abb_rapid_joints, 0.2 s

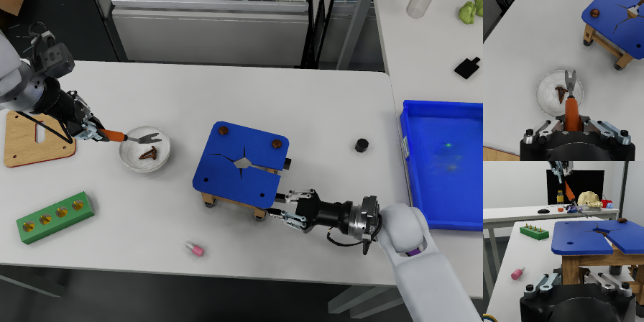R joints -46 56 4 86 23 -6 -58, 479 -8 86, 20 95 -24, 98 -21 0, 24. L joints -73 -50 133 -80 -76 24 51, 560 325 199, 15 -25 -96, -87 -49 -1, 21. Camera 167 14 896, 45 3 -89, 7 -100 0
T_ROB_R: MoveAbsJ [-45.6,56.0,3.6,85.8,22.8,-5.9,-58.5], vmax, fine, tool0;
T_ROB_R: g_MoveTo 24.0;
T_ROB_L: MoveAbsJ [-73.5,-50.1,133.0,-79.8,-76.0,24.1,51.4], vmax, fine, tool0;
T_ROB_L: g_MoveTo 20.8;

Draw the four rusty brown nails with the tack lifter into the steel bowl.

T_ROB_R: MoveAbsJ [-45.6,56.1,3.4,85.9,22.7,-6.1,-58.6], vmax, fine, tool0;
T_ROB_R: g_MoveTo 0.0;
T_ROB_L: MoveAbsJ [-74.5,-49.3,131.2,-82.8,-77.7,23.7,49.6], vmax, fine, tool0;
T_ROB_L: g_MoveTo 0.0;
